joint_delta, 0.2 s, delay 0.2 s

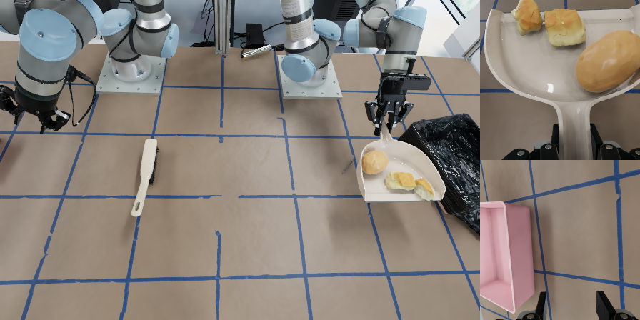R joints 81 -93 116 -122 -125 -186, 461 -469 245, 2 -58 -82, 11 81 -57, 50. L joints -37 -64 -148 -32 60 45, 419 480 181, 63 0 -78, 0 -100 0, 31. Camera 874 2 792, -50 7 -86, 3 100 6

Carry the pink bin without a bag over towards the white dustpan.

R308397586307534242501 L500500500500500500469
